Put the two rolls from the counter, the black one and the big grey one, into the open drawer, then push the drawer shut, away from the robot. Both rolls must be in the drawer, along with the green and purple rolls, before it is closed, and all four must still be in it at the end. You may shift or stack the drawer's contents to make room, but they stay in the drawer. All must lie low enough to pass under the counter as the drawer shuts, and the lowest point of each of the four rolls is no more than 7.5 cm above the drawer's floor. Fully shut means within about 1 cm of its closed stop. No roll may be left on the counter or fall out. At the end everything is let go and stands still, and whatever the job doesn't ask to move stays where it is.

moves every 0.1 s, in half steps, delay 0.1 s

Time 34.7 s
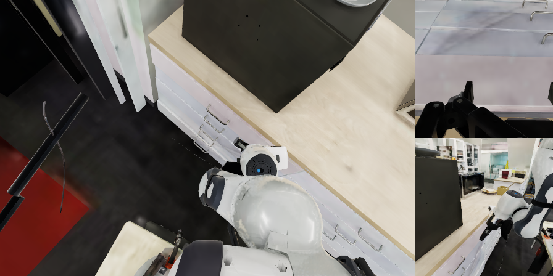C573 R572710291526592531423500564087e527563220

done
